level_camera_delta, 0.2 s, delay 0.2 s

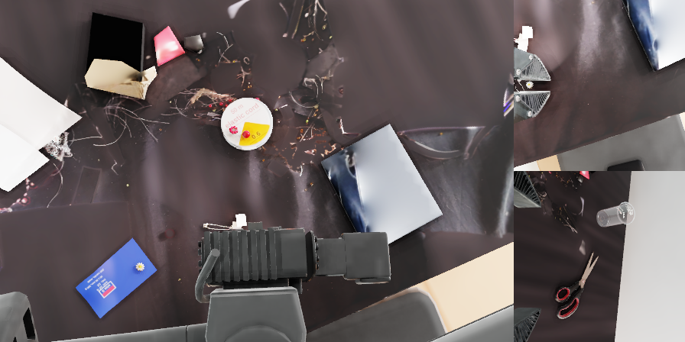R 290 635 309, -47 59 65, 82 2 58, 108. L 1 837 57, 0 100 0, 4 0 -100, 15. Camera 850, 0 98 21, 100 0 0

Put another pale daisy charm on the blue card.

L493501500500500500501
